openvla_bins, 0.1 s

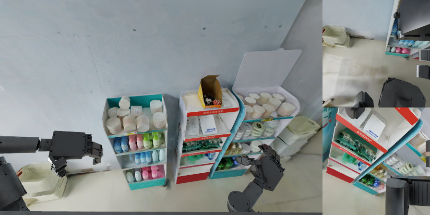R 457 261 716, -16 3 99, -98 7 -16, 124, tips -60 -28 152, -103 -169 146, -79 -190 142, -6 -90 64. L -345 232 580, -38 80 47, 59 -18 79, 95, tips -59 62 141, -80 167 130, -59 195 128, -11 105 32. Base. Camera 778, 0 -75 -66

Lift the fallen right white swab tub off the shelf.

128 128 128 128 128 128 255 128 128 128 128 128 128 128 128 128 128 128 128 128 128 128 128 128 128 193 128 128 128 128 128 128 128 128 128 128 128 128 132 128 127
